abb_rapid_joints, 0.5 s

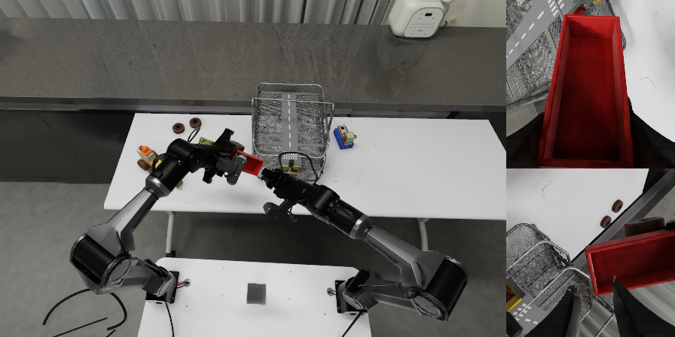R joints 49 72 -55 -16 24 -101, 267 -26 251, 62 54 -56, 3 71 71, 24. L joints -30 80 -76 -3 53 92, 315 91 276, 53 -34 -78, -67 40 -63, 52. Camera -130 -2 938, 52 3 -85, 5 -100 -1
T_ROB_R: MoveAbsJ [49.2,71.8,-55.1,-15.9,23.6,-100.6], vmax, fine, tool0;
T_ROB_R: g_MoveTo 24.1;
T_ROB_L: MoveAbsJ [-30.1,79.7,-76.3,-2.9,52.7,91.6], vmax, fine, tool0;
T_ROB_L: g_MoveTo 51.9;

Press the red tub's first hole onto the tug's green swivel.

T_ROB_R: MoveAbsJ [48.8,72.0,-58.0,-15.8,28.4,-105.0], vmax, fine, tool0;
T_ROB_R: g_MoveTo 22.6;
T_ROB_L: MoveAbsJ [-31.3,81.3,-81.0,-4.5,56.7,97.2], vmax, fine, tool0;
T_ROB_L: g_MoveTo 38.2;
